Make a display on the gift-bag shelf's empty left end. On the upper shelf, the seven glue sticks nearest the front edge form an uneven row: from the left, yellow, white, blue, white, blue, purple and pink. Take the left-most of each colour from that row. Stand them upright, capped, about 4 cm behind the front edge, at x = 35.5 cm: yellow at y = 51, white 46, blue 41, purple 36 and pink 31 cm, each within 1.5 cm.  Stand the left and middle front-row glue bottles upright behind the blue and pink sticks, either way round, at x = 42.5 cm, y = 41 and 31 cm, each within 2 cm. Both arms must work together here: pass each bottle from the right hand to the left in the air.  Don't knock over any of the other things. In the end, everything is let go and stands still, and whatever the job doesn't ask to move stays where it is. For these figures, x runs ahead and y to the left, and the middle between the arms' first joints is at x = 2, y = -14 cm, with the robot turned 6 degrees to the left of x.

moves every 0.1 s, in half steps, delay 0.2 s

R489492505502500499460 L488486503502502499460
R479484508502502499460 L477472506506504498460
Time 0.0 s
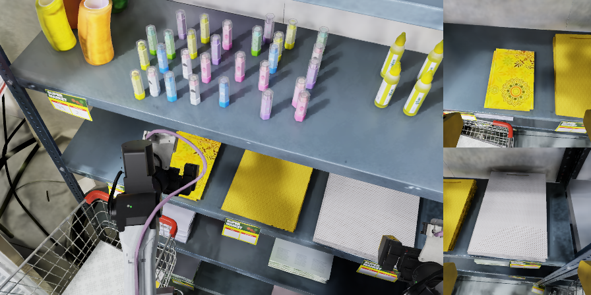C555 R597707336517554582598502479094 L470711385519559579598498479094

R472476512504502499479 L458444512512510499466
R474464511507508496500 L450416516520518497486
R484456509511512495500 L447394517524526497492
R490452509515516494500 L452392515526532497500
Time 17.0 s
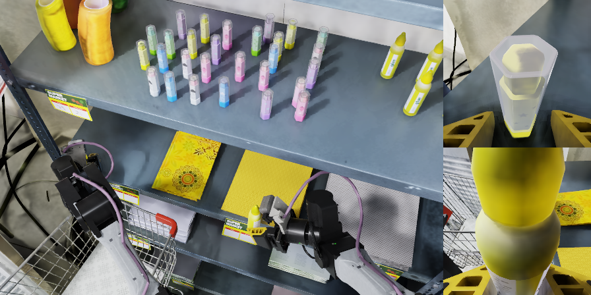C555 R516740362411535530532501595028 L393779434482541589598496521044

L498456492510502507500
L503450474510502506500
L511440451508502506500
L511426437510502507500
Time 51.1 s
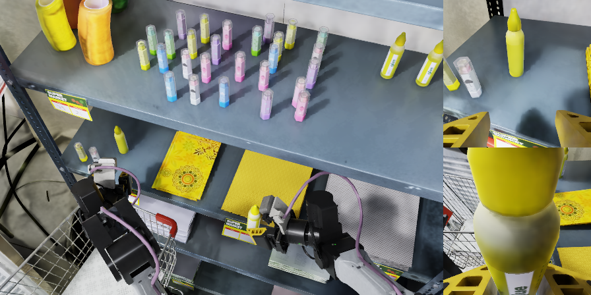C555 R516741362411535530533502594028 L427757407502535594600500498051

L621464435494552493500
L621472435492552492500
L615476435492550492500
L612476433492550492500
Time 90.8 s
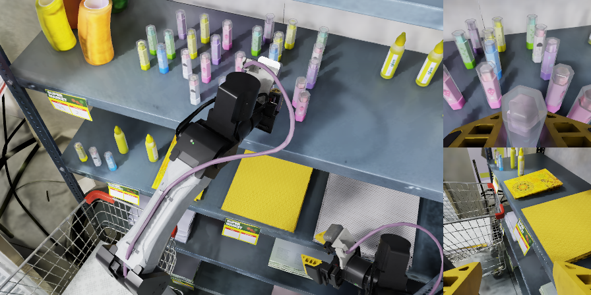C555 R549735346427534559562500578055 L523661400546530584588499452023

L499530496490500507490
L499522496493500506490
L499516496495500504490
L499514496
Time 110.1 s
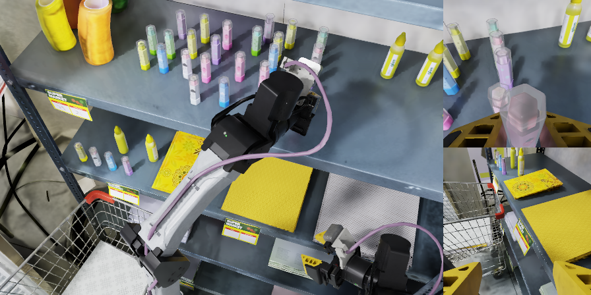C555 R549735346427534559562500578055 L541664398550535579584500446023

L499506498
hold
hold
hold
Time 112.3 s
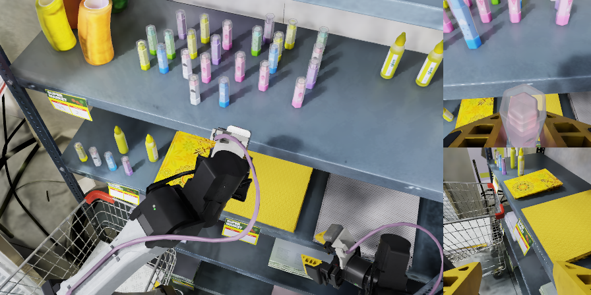C555 R549735346427534559562500578055 L504683371527541587595503469023

L454570521510486491490
L454576521510488491490
L455580523510488493490
L451586526512490492490
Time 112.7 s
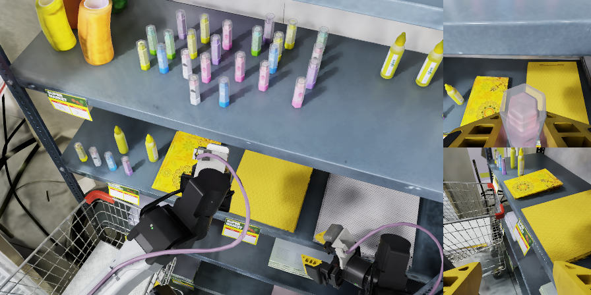C555 R549735346427534559562500578055 L494700374517541590598502480023

L452586530513490494490
L447582540515490494490
L447580550513492496490
L446570559515494496490
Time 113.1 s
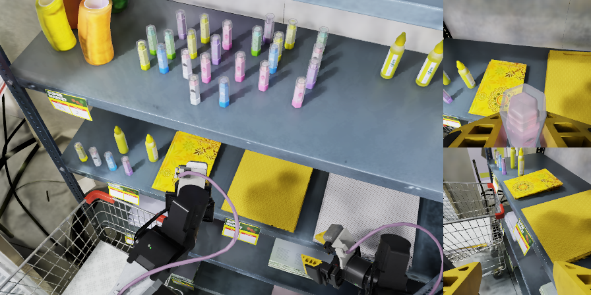C555 R549735346427534559562500578055 L483718377508541591600501491023

L449558564518496497490
L455540571520500497490
L460530573520500498490
L459516578523502500490
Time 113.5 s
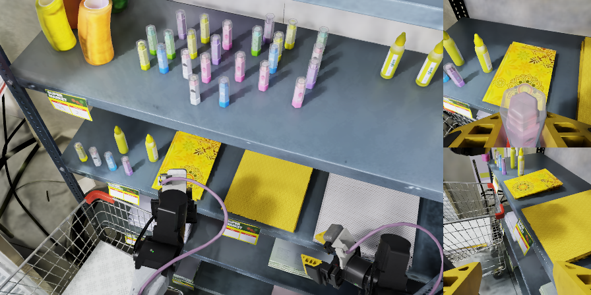C555 R549735346427534559563500578055 L470737384497544590600500503023

L459508578523502502490
L456500579526500503490
L456500579526498503490
L454496579526498505490
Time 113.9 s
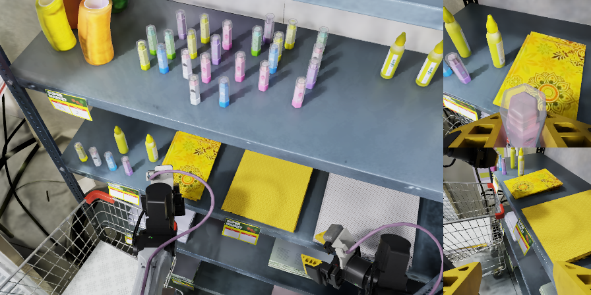C555 R549735346427534559563500578055 L461749394492546588600499509023

L449496579524496506490
L443496580524494506490
L441488587527494507490
L442480591527494509490
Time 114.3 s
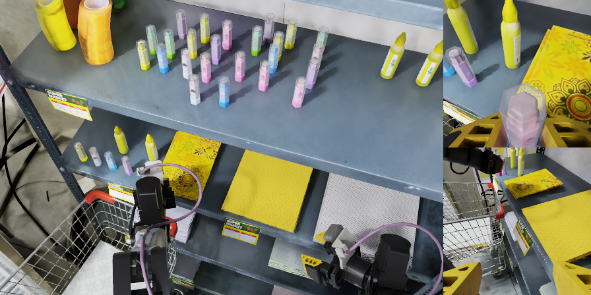C555 R549735346427534559563500578055 L453760403488547587599498514023

L444480588527494509490
L456484573525496510490
L464494558521498509490
L479506537519500507490
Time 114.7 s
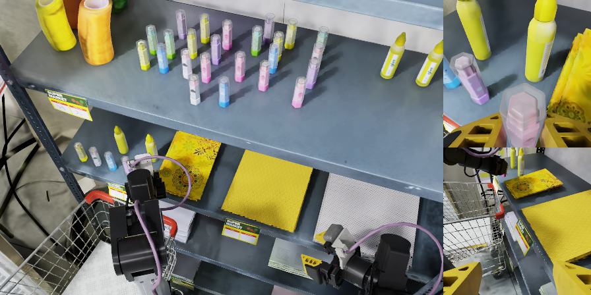C555 R549735346427534559563500578055 L443767415483544588598498520023

L487514527517502508490
L491508521517502508490
L494502516515502508490
L494498510510502506490
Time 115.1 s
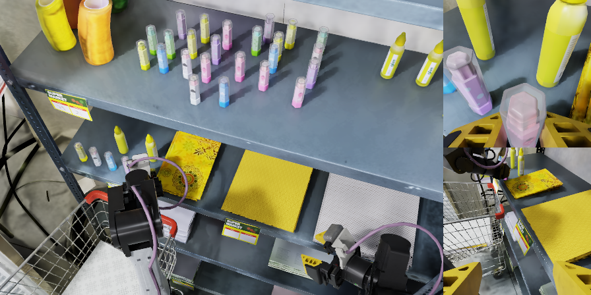C555 R549735346427534559563500578055 L441772418482542589598498521023

L497498505505502505490
L497498503
hold
hold
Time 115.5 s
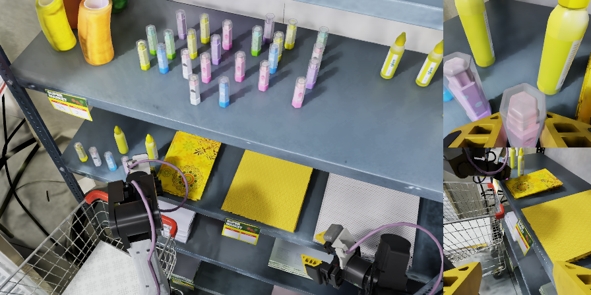C555 R549735346427534559563500578055 L440772420481537591598498521023

hold
hold
hold
hold
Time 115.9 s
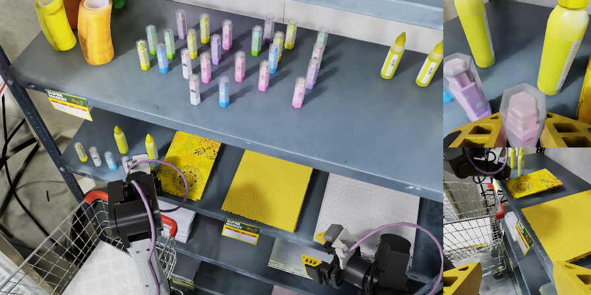C555 R549735346427534559563500578055 L440772420481537591598499520023

hold
hold
L500498500500500500523
L501498502502500499523
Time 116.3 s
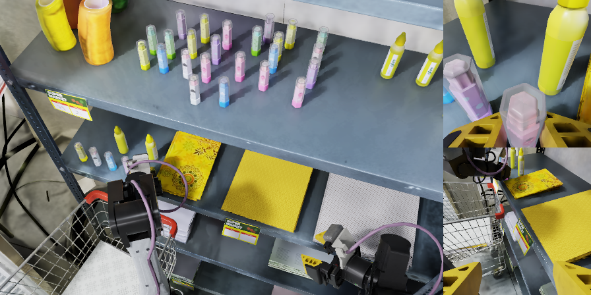C555 R549735346427534559563500578055 L440772420481537591598500520023

L500500500500500500516
hold
hold
hold
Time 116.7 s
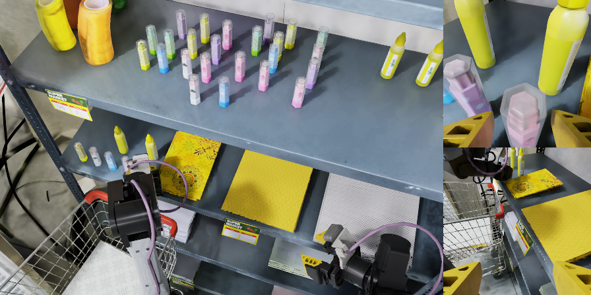C555 R549735346427534559563500578055 L440772420481536591598500520044

L504492484
L508484469
L513472442
L514456430
L514446430502498499500
L513450434498496499500
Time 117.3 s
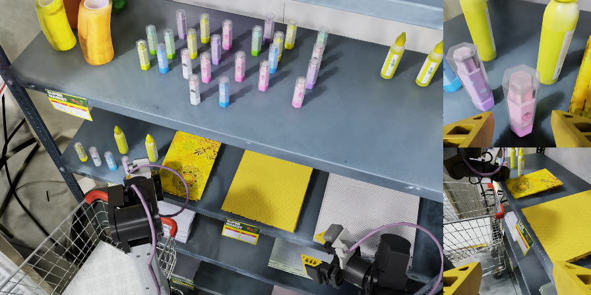C555 R549735346427534559563500578055 L442769413481536591598500520044

L514458444493494498500
L511468449486492496500
L509478452482490495500
L509488452479488493500
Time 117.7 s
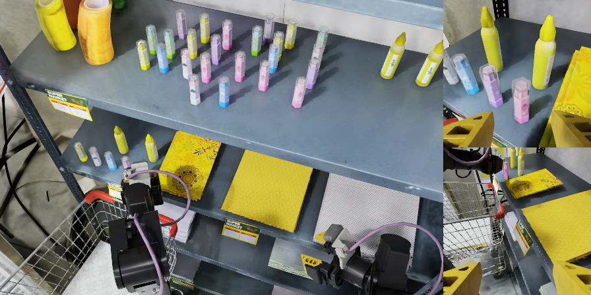C555 R549735346427534559563500578055 L443756406479531593598500522044

L509492456479488491500
L506492461479488491500
L501498473482490495500
L501504483486492496500
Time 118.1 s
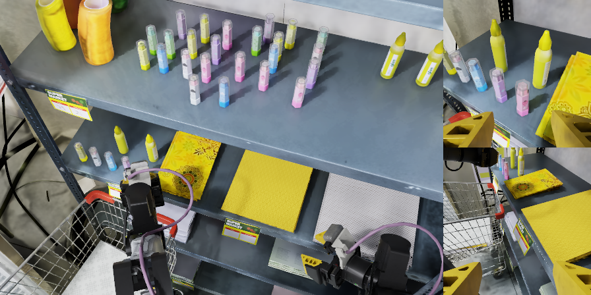C555 R549735346427534559563500578055 L444751400476535591597500525044

L501512489488494495500
L500508492493494496500
L499498496
L500492500
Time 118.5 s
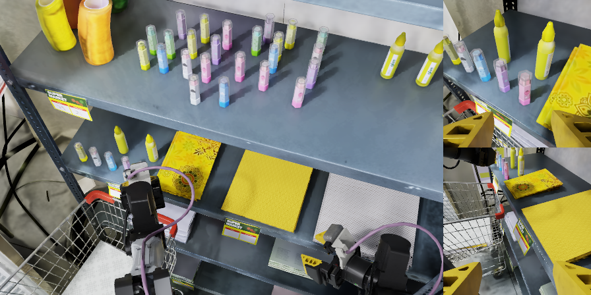C555 R549735346427534559563500578055 L444752398475541588596500527044

L500490500
L501490502
L500494500
hold
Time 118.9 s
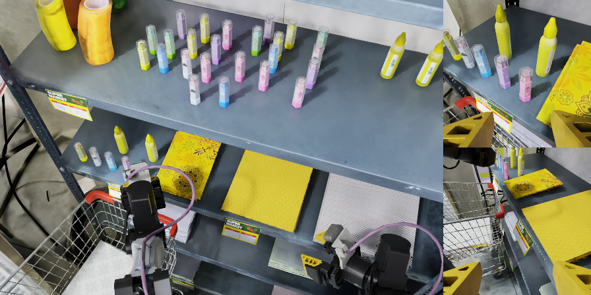C555 R549735346427534559563500578055 L444751397474541587596500529044

hold
hold
hold
hold
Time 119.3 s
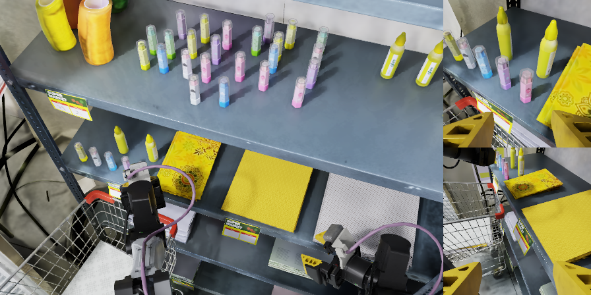C555 R549735346427534559563500578055 L444751397473541587596500529044

hold
hold
hold
hold
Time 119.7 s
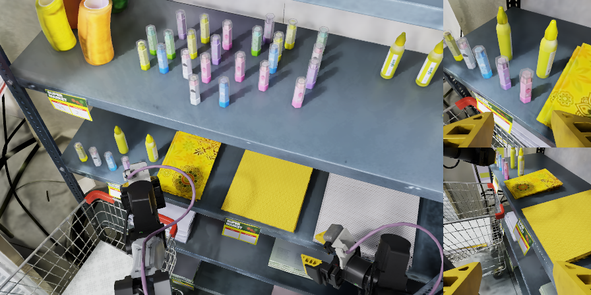C555 R549735346427534559563500578055 L444751397473541587596500529044

hold
hold
hold
hold
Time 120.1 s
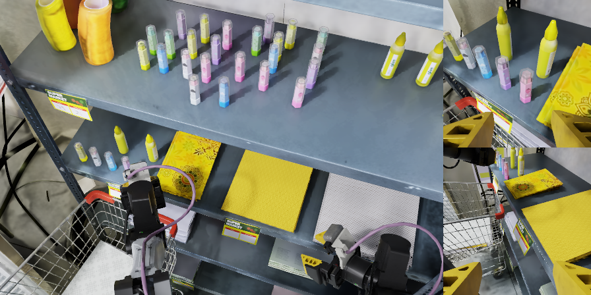C555 R549735346427534559563500578055 L444751397473541587596500529044

done
